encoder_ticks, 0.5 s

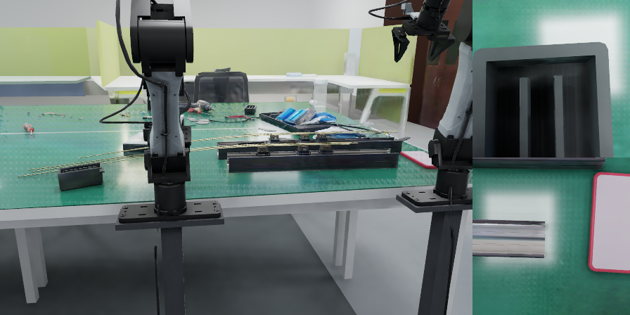R joints -12 76 98 -84 -5 -11, 270 -351 319, 48 -1 -88, 0 -100 1, 98. L joints 2 57 27 -35 3 4, 222 307 61, 42 -4 -91, -6 -100 2, 47. Camera -760 284 344, 95 -14 -27, -14 -99 0
1912,2912,3166,1089,1991,1928,98,2066,2701,2361,1646,2083,2097,47

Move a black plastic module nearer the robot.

1912,2912,3166,1089,1991,1928,98,1590,2767,2504,1593,1912,1791,1
